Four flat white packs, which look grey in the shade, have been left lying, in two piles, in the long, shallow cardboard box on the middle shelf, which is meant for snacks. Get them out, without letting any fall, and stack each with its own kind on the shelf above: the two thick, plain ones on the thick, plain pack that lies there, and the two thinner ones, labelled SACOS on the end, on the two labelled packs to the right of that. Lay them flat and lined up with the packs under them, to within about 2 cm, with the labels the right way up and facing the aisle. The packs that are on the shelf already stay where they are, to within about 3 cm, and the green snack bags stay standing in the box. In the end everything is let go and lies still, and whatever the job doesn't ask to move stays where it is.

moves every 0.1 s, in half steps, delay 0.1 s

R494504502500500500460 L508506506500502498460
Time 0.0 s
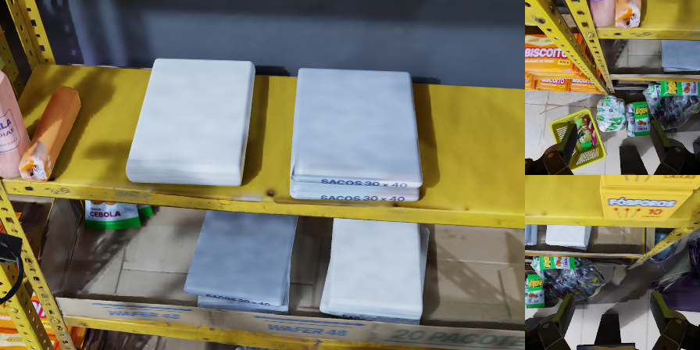C548 R590672367502589546600500496091e568627219 L408669375501587549600502495091e420625225

R488508505500502498460 L519512511500504496460
R473520512500504498460 L546528528501508490460
R461530518498506496460 L562538539503510486460
R445544525498508496460 L585550545503514482460
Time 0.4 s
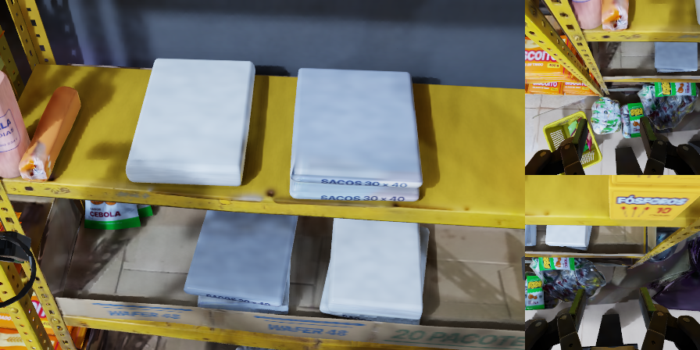C548 R585675369504589545600498494058e568626221 L416674380508587549599496490060e416621229

R438548529500510496460 L593556547501516480460
R432554532500508494460 L601560545501516480460
R430556532500506494462 L598562541501514480461
R426560534500506496472 L600564531501514480470
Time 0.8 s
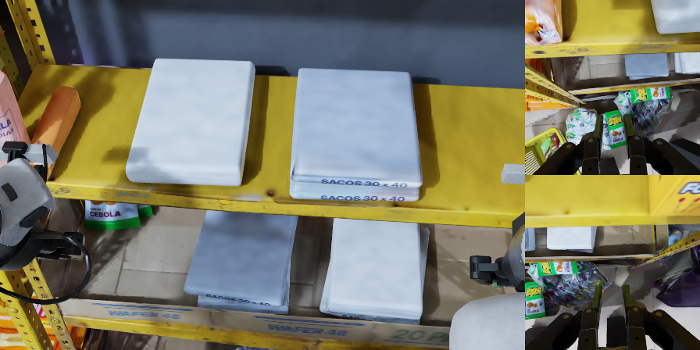C548 R572686374511589544599494488019e566619227 L436686388525584547596482480021e407613243

R424562532502506496481 L601568523499514480480
R419568528504504496491 L599572513497510482490
R415572525504500496500 L596574503497506484500
R415578519506498498500 L590574489497502486500
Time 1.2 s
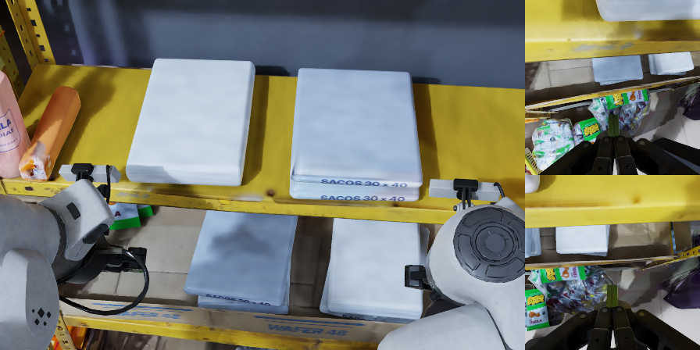C548 R555700380514588545599491486000e562611239 L457701390539581543591470473000e400605262

R415576515508496498500 L583578479495500488500
R428568510508496498500 L563570483496500492500
R440560509508496500500 L544558494498500494500
R455548512506498502500 L526546503
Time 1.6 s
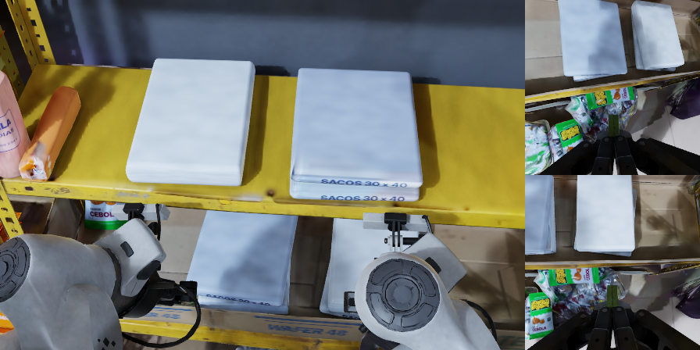C548 R539714382513586550599491489000e555606251 L471716387544580540589463474000e397602282

R461544512504498502500 L518542505500500496500
R465540514504498502500 L509540510
R465538518506498502500 L503538512502500498500
R467542520506498504500 L493538518504500498500
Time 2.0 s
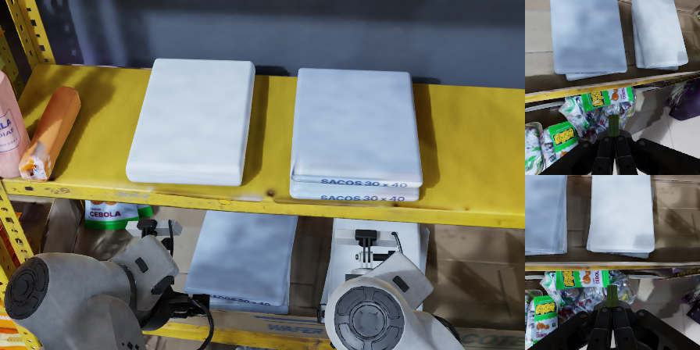C548 R531723384511584553599493491000e548605262 L473724388545579540589462475000e393605299

R469542524504498506500 L485540523506500498500
R469542528504496508500 L472542532506502500500
R474542531504498508500 L466540536508502502500
R478538537506498508500 L464536546510504501500e451552561
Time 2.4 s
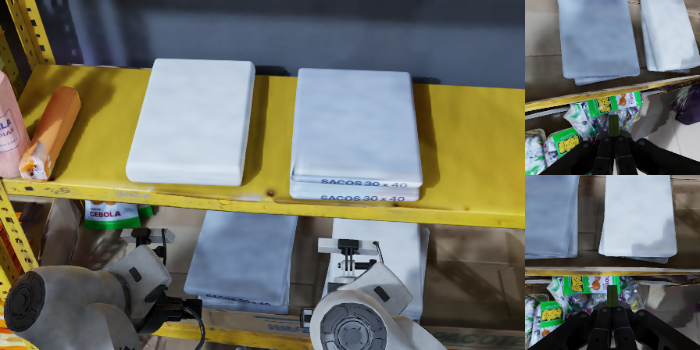C548 R525731389506583556600498492000e538607274 L467732394546578543589463473000e385612313

R478534541506498508500 L469532550510504499500e449556559
R479532553506500508500 L475530561510504499500
R479532559506500506500 L476528569512504501500
R474530576508500506500 L487528585516506499500
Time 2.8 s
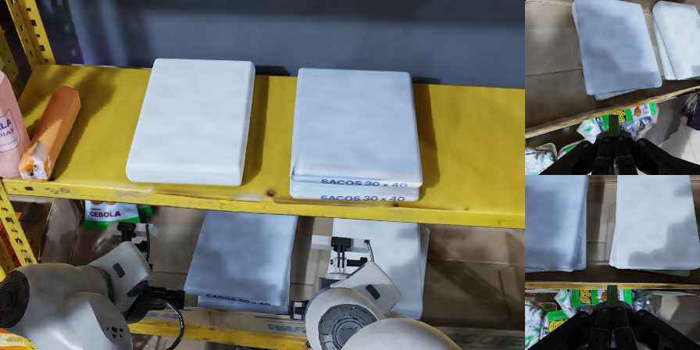C548 R521738399502580560600503493000e528612288 L461738405546574548588466467000e376623324

R475530584510500507500 L489530597518506497500
R477526589510502505500 L494526603518506497500
R479522585510502505500 L499522596516506497500
R478516575508502504500 L507512584514506497500
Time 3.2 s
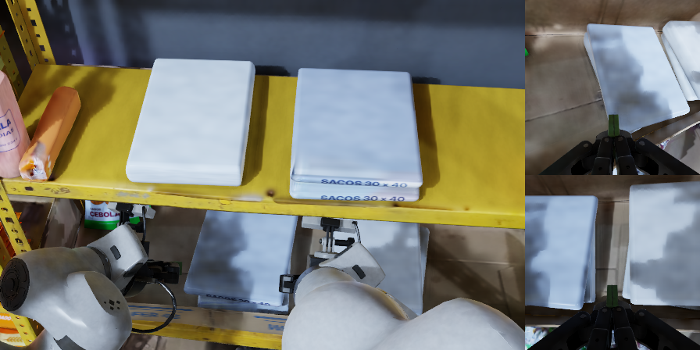C548 R517743416499576565599508492000e520621302 L459743425550567555586469459000e371637335

R484514569508500504500 L506514576514506497500
R487510559506500502500 L503512564512506497500
R489508553504500502500 L507510556510504497500
R490508541504502502500 L506506544506504500500
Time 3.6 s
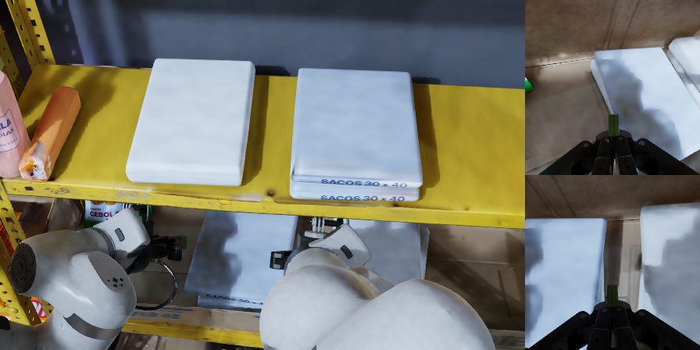C548 R514745429498573569599509492000e516628310 L460746439553561558584471454000e370647341

R494506534 L506504536506502500500
R495506520 L505502524
R497502514 L503502516
R500500508 L502502506
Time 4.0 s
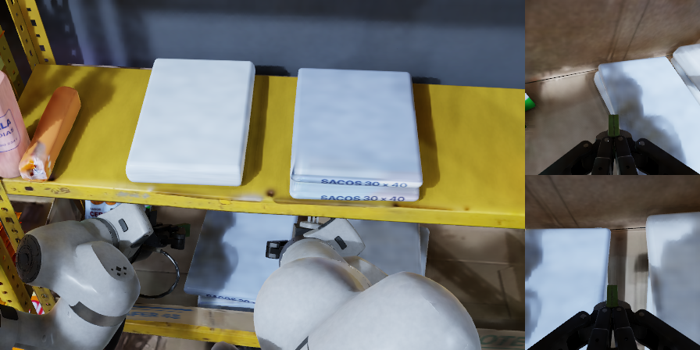C548 R513746434499572570599510492000e515631313 L461746444554560560583472452000e370651343

hold
hold
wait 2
R500524500502500502500 L500524502502502500500
R502546500 L502548504
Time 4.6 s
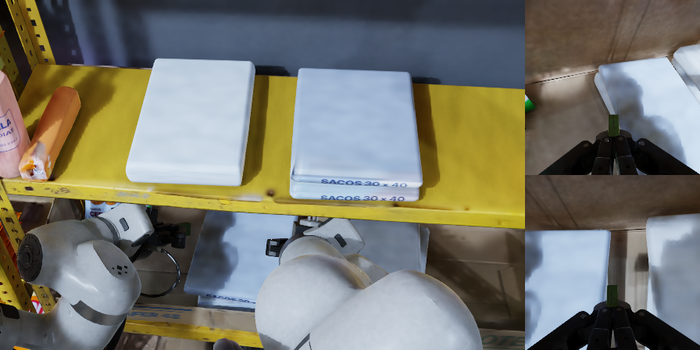C548 R513747434499572570599510492000e514633314 L461747444554560559583473452000e370653344

R500548502 L502550506
R498530504 L502530506
R486504507 L512504501
R478502505 L522500497
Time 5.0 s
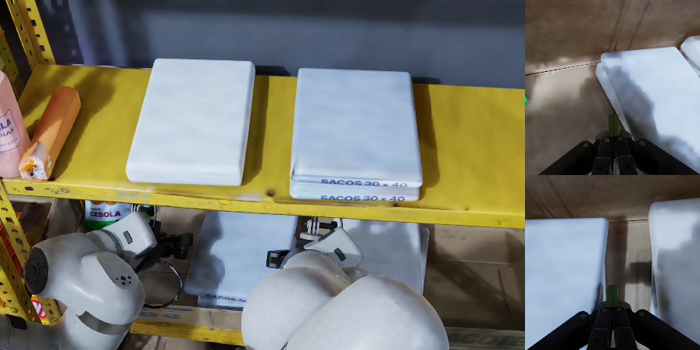C548 R512754434498571570599511492000e511638316 L462754445555559559583472451000e370659347

R470500508 L530500494
R468500506 L530502494
R470498504 L528500492
R470498504 L528500490
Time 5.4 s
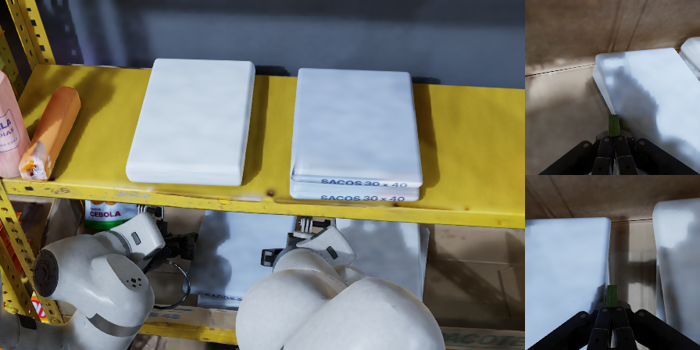C548 R511754435500572570599509490000e511639316 L464754445553559561584474453000e371659348

R472488502 L527492486500506496500
R472480500504496504500 L529482484500506494500
R474462497504492504500 L531466480500506492500
R476450495504490504500 L531452476500506492500
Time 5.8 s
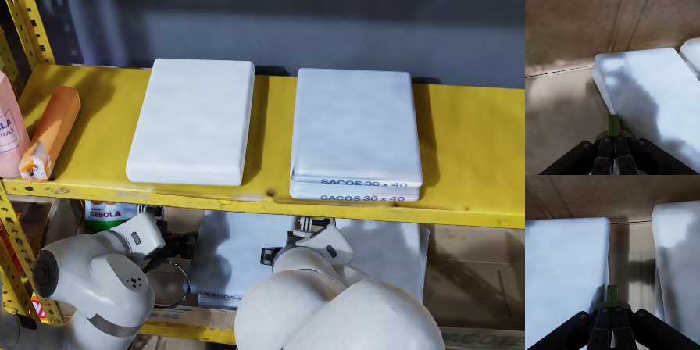C548 R511752435500571571599509491000e511637315 L464752445553558561584473452000e371658347

R476444493504490504500 L533448474500506492500
R476448493504490504500 L533450474502506492500
R474470493504492504500 L531472478500506492500
R472486498502494504500 L529488482500506494500
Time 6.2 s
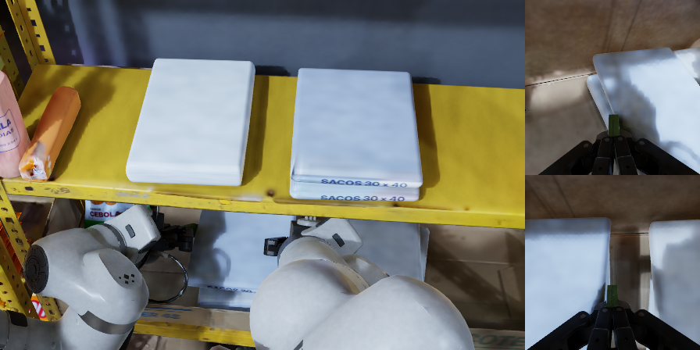C548 R512743434497570571599509495000e514632313 L465744442556556562583471452000e369655344

R472496500 L529494488500506496500
R470494502 L528494490
R470492502 L528494490
R470492502 L528494490
R470494502 L528494490
R470494502 L528494490
R470494502 L528494490
R470494502 L528494490
R470494500 L528494490
R470494500 L529494488
R470494500 L529494488
R469492490500498504500 L527492479498506496500
R467490478 L526492469496508496500
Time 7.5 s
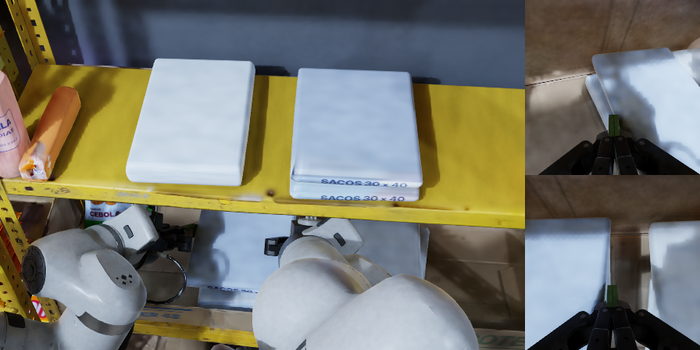C548 R512744434497570571599509495000e515630311 L465744442556556561582471451000e368653342

R461486446494500504500 L521486443490510497500
R458482424490502507500 L518482423486514497500
R455476400488504507500 L515476399486516495500
R452472390490506505500 L512472389486518493500
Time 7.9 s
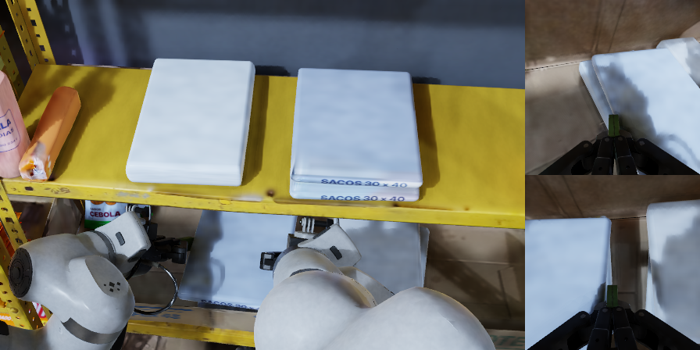C548 R510742420499575566599510490000e517624301 L463743430559560554580467449000e364647335

R450472391494506504500 L510474389490518493500
R448470399496506504500 L508472397492518494500
R455468412500504504500 L513470407496516494500
R455468416502504502500 L513470409498516494500
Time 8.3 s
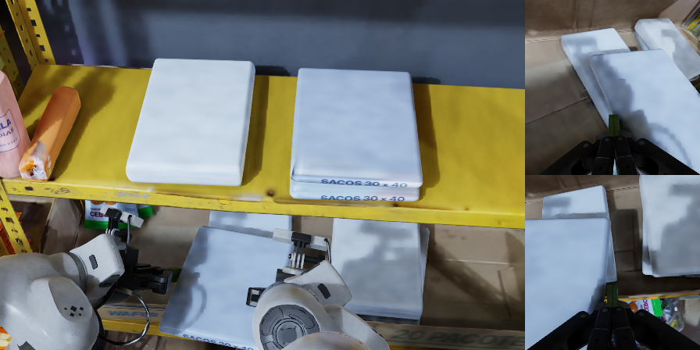C548 R505738399503578562598509483000e520617281 L459739411565561545574463445000e358640320

R456464420502504502500 L513464415498516492500
R458460424502506502500 L516460417498516492500
R460450432502504506500 L520454425496516494500
R466444436500504506500 L524452427496516494500
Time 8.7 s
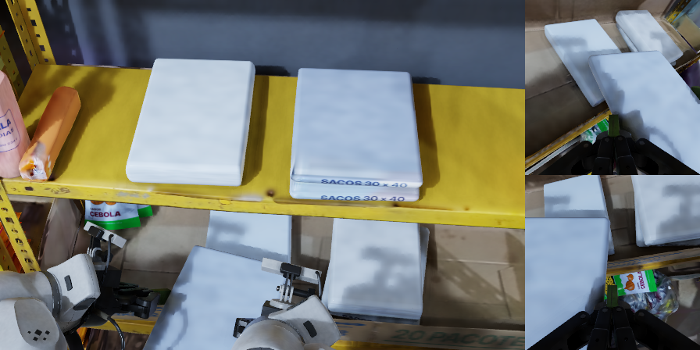C548 R502732383508578562597508477000e527616261 L457733398569560540569461440000e354635303

R471436440498504506500 L530442430492518494500
R473430441496506506500 L530436432492518494500
R477414441496506508500 L536420432488520499500
R483404439494506508500 L542410432486520499500
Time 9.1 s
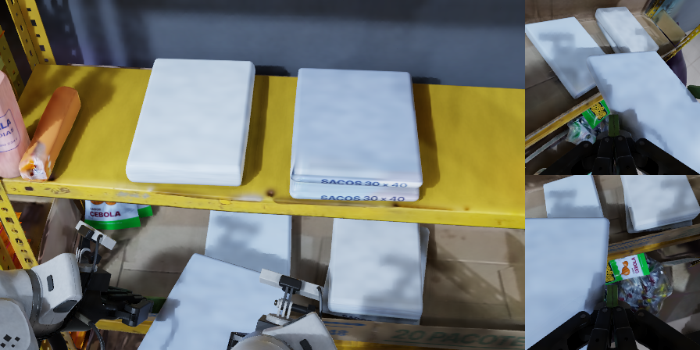C548 R502720370511581558595508470000e542615243 L458720388573560531563457435000e356629285

R489390441495504510500 L548400431488518499500
R493386444495502510500 L550396433490514497500
R504382456498498508500 L557388437494510496500
R506384462502496506500 L557390439496508496500
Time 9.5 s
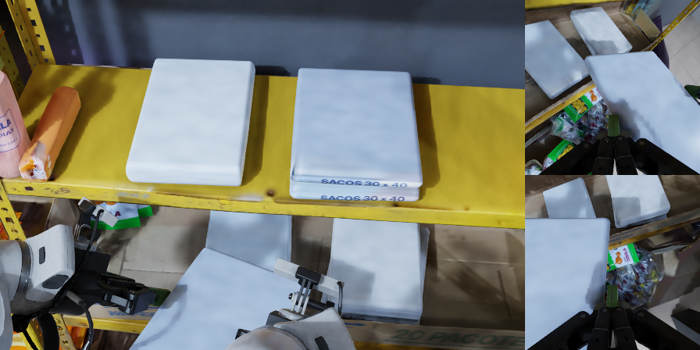C548 R506699359512583554593509466000e560621227 L463699379575562522558453434000e361627267

R512382471506494504500 L561390443500504496500
R517384475506492502500 L563390444502502494500
R522386495508488504500 L568392460504498496500
R527390511510486503500 L571396476506496496500
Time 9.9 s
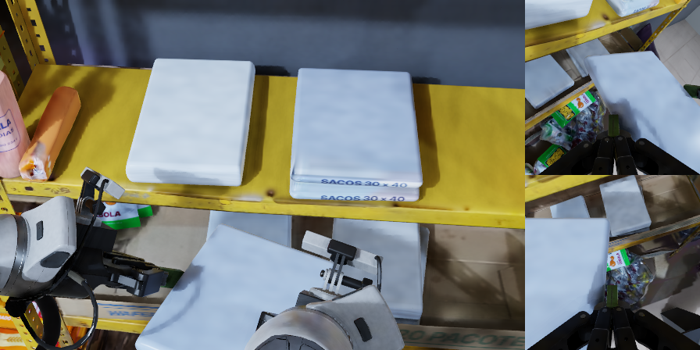C548 R514676354511581558594509469000e570630217 L471676372576560526559454433000e362629258

R532406540512486501500 L579406508508496496500
R533418560512486499500 L582418530508494494500
R531440586512488501500 L579440558508494494500
R530454601512486501500 L576452568510494495500
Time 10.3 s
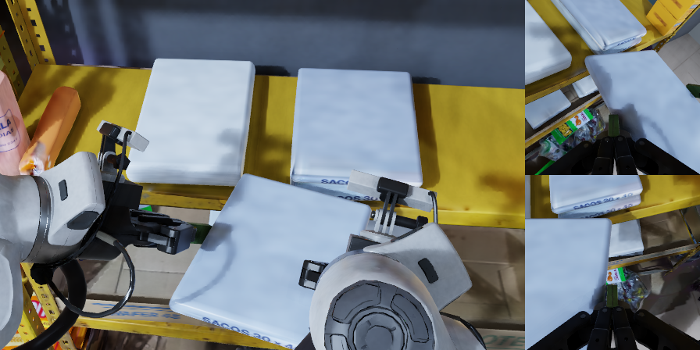C548 R527659365509576564597509475000e571630217 L482660381575556536563458435000e366623264

R524470607510486501500 L572464574510496495500
R524476607510486503500 L572470576508494496500
R520484607508486502500 L570478576506494496500
R520490607506484502500 L568484576506492498500
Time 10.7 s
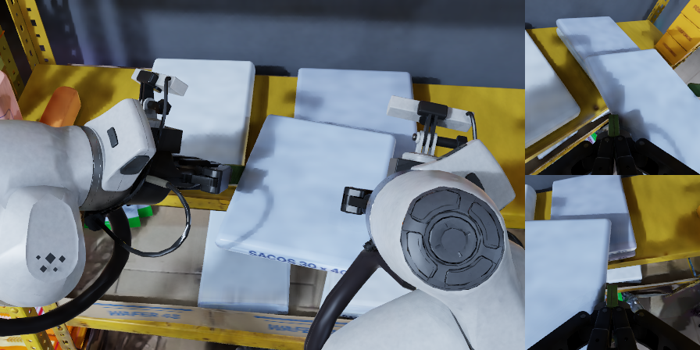C548 R538654387506572570598509483000e566618229 L492655400573552545567461437000e376612281

R514496603504484502500 L564492571504492498500
R511500598504486504500 L562494567502492498500
R505506586502488502500 L557500559502494498500
R502506580502488502500 L555500553502494498500
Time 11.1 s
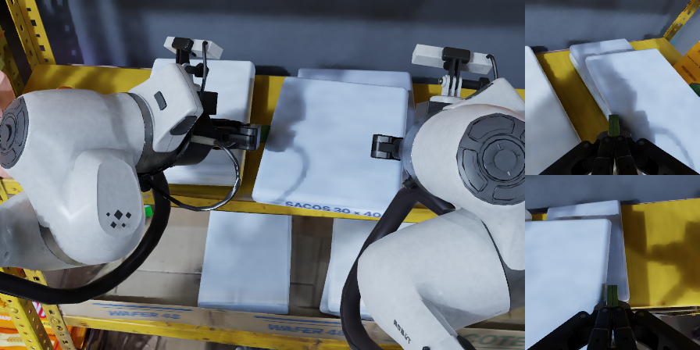C548 R546654407501570571599508490000e566607246 L500656416568551552572463442000e389605295

R498508570502488502500 L551504545500494498500
R496510566502488504500 L550502541500496500500
R491512557502490504500 L546504536500496500500
R489510553500490504500 L544504532500496498500
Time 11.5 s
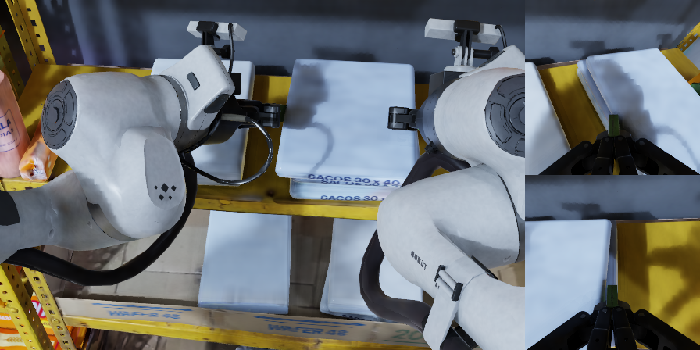C548 R552656421498570572600507496000e568602260 L505658428564552556576463446000e400603304

R484514541500492502500 L539506522
R482514535500492504500 L537506518500500498500
R475518521502494504500 L530510506
R473520512500496504500 L528512496
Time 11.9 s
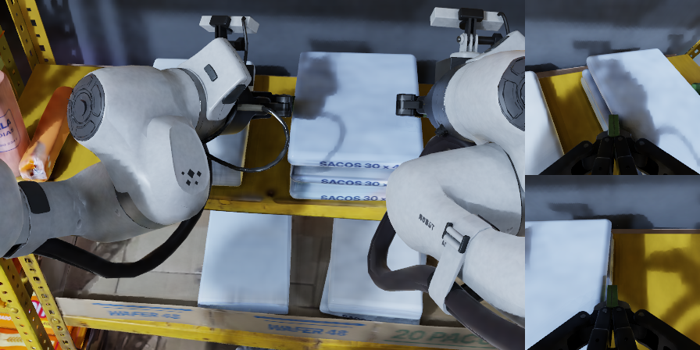C548 R555659428496570571600507499000e569600268 L508661434563552558578463449000e405603309

R470516502 L526508491
R470510500 L525502487
R470506500 L525498485
R470506500 L525496485
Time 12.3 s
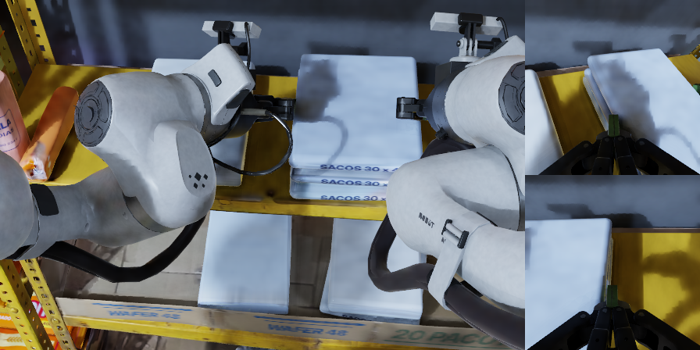C548 R555661428496570571600507498000e570599270 L508663434562551559578464449000e406604311

R470504500 L525496485
R470504500 L525496485
R470504500 L525496485
R470504500 L525496485
R470504500 L525496485
R470504500 L525496485
R470504500 L525496485
R470504500 L525496485
R470504500 L525496485
R470504500 L525496485
R470504500 L525496485
R484504499 L511496485
R498504498 L497496486
R500504498 L493496488
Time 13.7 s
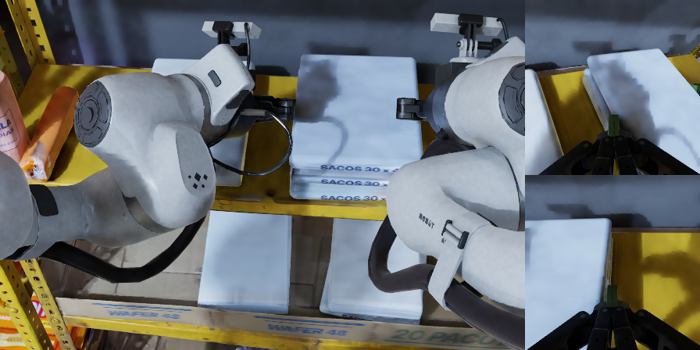C548 R555662428495570571600507499000e570599270 L508663433563551558577463448000e405604310

R502502498 L490498497
R504490498 L494488500
R502478498 L498476498
R483468477498496504500 L479466483504504498500
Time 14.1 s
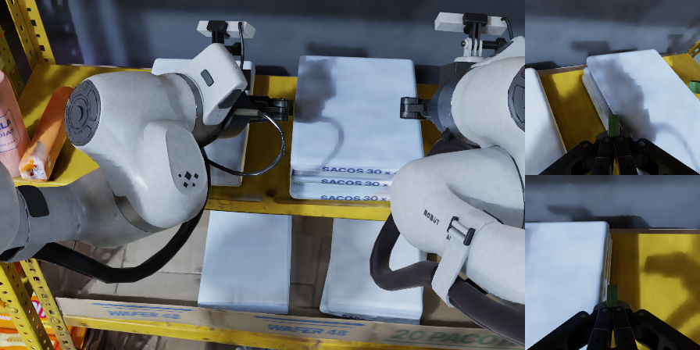C548 R556659428495570572600508500000e571600268 L507660433564551557576462447000e400605308

R464468460494494508500 L460466470504508498500
R438474433493494516500 L437470447508514494500
R426480422491492519500 L424474436510518491500
R415496412491492521500 L420490424510520491500
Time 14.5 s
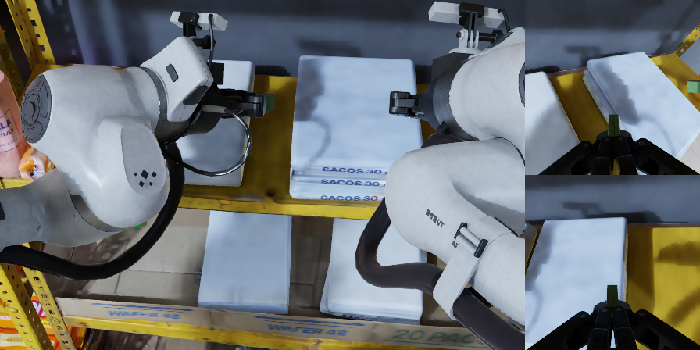C548 R544653417485572568599517504000e574602259 L496654424571545554570462440000e386609301

R413504413489492523500 L420502422510520491500
R415530416489490523500 L422524428510518491500
R418548420489490525500 L424544430510516491500
R430576432489490523500 L431570438508514494500
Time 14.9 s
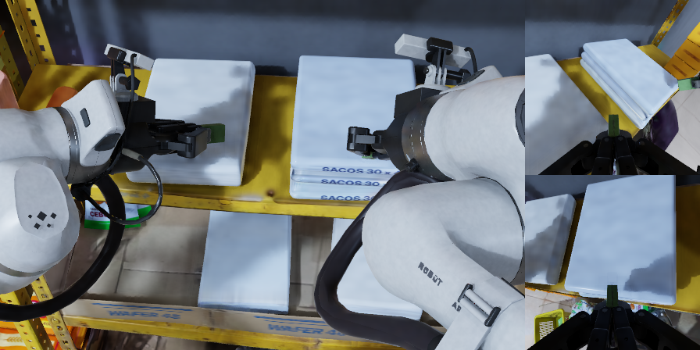C548 R527657400469573561594533508000e580605250 L479658410580538547559463429000e362623291

R437588441491490523500 L437580443508512496500
R447602453491490521500 L447596453506508496500
R454606460491492519500 L454602458506506496500
R462612468491494515500 L462608466504504498500
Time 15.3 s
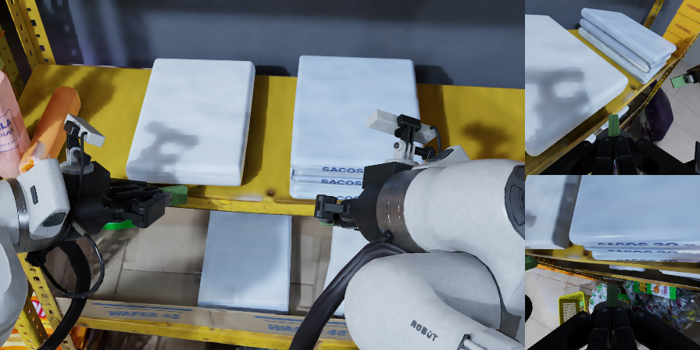C548 R515677389456572553588546510000e589606254 L468678399584534543553464424000e349639283

R466614470491496515500 L468608470502504498500
R476616471489500511500 L479610475
R483614475488500507500 L487610481500504498500
R495608482488504501500 L501608486498504500500
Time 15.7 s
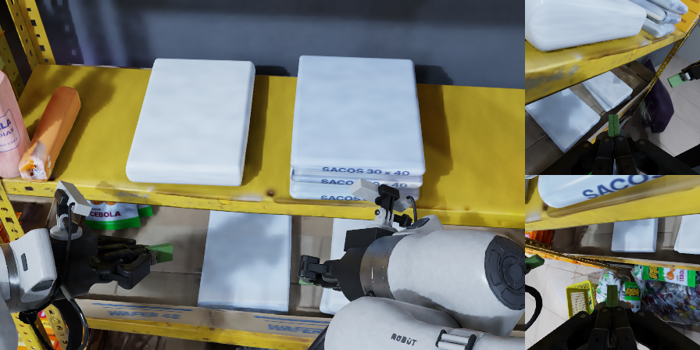C548 R510701382450573546585553507000e594603272 L463701393585533540551463423000e344650283

R503608486488508497500 L510604495496504502500
R520602493487510491500 L524598505494502504500
R528598496487510489500 L533596512492502504500
R539580510491510490500 L541578522492500504500
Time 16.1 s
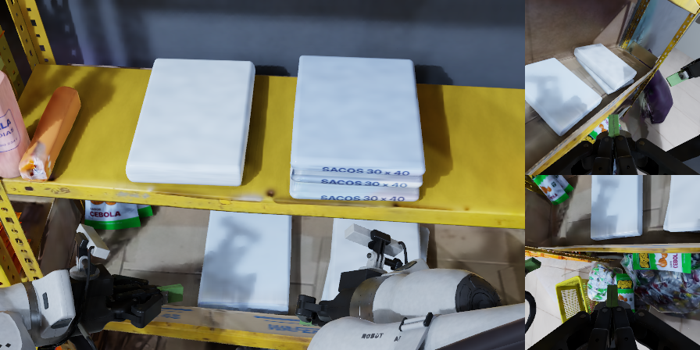C548 R513722380457580542587549497000e593602292 L466723392585537536550460423000e342657296

R541566518496506492500 L544564528494500504500
R554554527500504494500 L552550535494498504500
R566550534502504492500 L556546541494498502500
R579540546508502494500 L573536554494496502500
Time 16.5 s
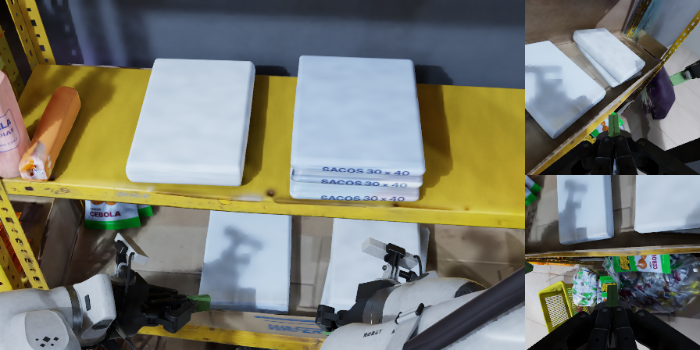C548 R525734386464582543590544493000e594606304 L477734398584541535551457426000e347662318

R587532555512500493500e561538549 L580532564494496502500
R596528565516498495500 L586524571494494504500
R596526571516496495500 L586520575494494504500
R586522573518494495500 L584518574496492502500
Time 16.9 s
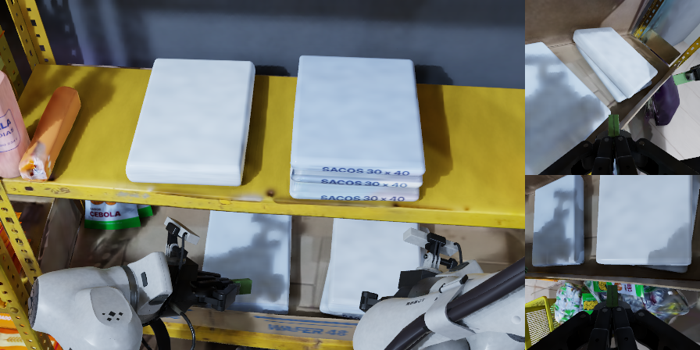C548 R544739399467579552592540498000e606613312 L494740412582545535555455429000e361666340

R582520576518494495500 L582518574498492502500
R568520572518494497500 L574520568498492502500
R562520569516494497500 L568516564498492502500
R549518561514494497500 L557512557500492502500
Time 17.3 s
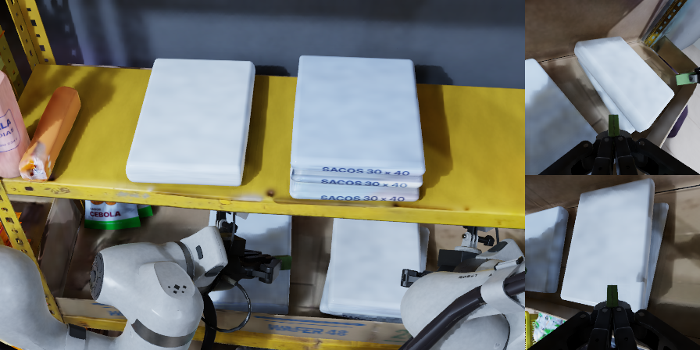C548 R560742415467573560593537507000e619624316 L510743426579547539559455433000e378669355

R543516558514494497500 L551512551500492502500
R533514548512494499500 L542512542500492502500
R530514542510494499500 L536508540502492500500
R522510531508494500500 L528508529
